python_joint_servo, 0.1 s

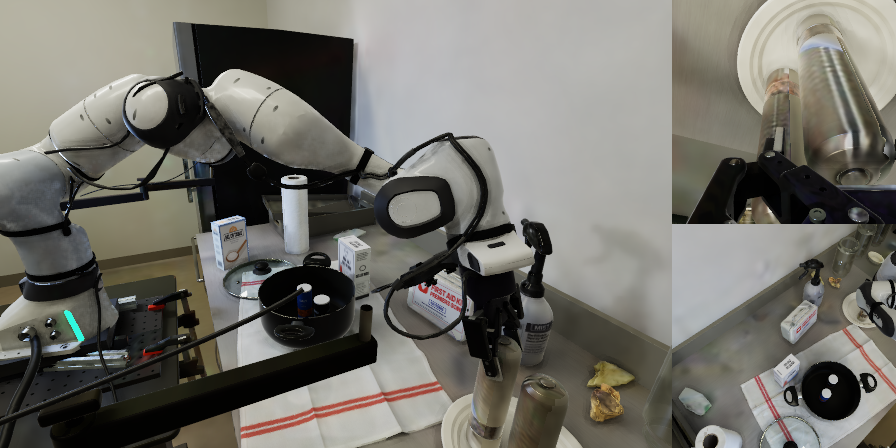R joints -21 59 -27 -62 14 135 30, 658 -534 182, 12 -33 -94, 94 34 0, 77. Camera 258 -797 564, 38 85 -36, 91 -41 0
arm.servo_j([-0.360, 1.023, -0.468, -1.082, 0.246, 2.360, 0.517])
arm.gripper.move(0.077)

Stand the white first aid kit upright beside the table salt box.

arm.servo_j([-0.251, 0.850, -0.514, -1.296, 0.219, 2.382, 0.547])
